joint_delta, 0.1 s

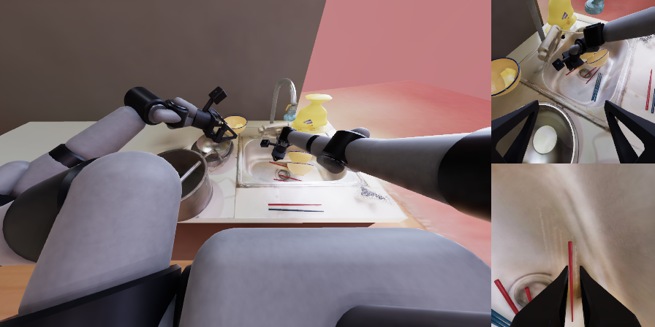R joints -51 0 -45 -32 -14 32 -48, 647 -119 -105, 20 9 -98, 91 -39 14, 15. L joints -15 69 3 -139 58 47 -36, 501 120 184, 38 -72 -57, -88 -47 0, 89. Torso joints 628. Base. Camera 63 60 459, 69 0 -72, 0 -100 0

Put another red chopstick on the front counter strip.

R506486527513468493492501 B500500500
